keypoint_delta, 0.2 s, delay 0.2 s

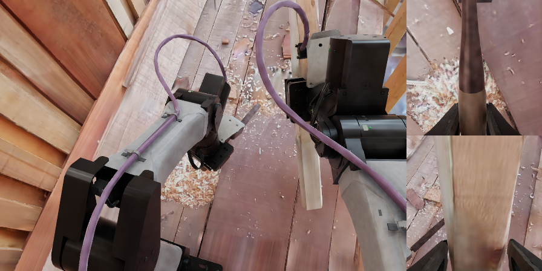R 130 459 290, -3 68 73, 100 -3 7, 50. L -67 650 225, 0 100 -2, 75 -1 -66, 20. Camera 723, -12 91 40, 99 13 0

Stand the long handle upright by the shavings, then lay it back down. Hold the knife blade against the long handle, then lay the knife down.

R528531522560528474476531462 L522504508486501517516500490
